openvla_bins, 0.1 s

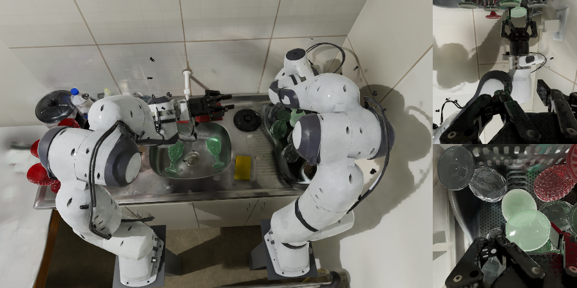R 377 -177 1229, 29 42 86, 6 89 -45, 64. L 55 -168 1051, 98 -17 9, -19 -87 46, 45. Camera 1174, 0 -46 -89

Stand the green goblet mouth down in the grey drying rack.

128 129 130 128 128 128 69 128 128 128 128 128 128 130
